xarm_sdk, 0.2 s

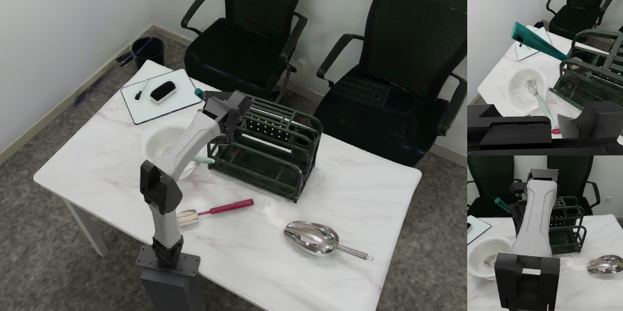R 308 -73 251, 49 39 -78, 34 -91 -24, 58. Camera -473 -314 1302, 58 12 -81, 21 -98 0
arm.set_servo_cartesian([307.6, -72.7, 251.4, -162.6, -35.3, 10.0])
arm.set_gripper_position(666)

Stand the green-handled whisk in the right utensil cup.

arm.set_servo_cartesian([295.4, -44.8, 250.6, -178.4, -28.2, 35.5])
arm.set_gripper_position(667)
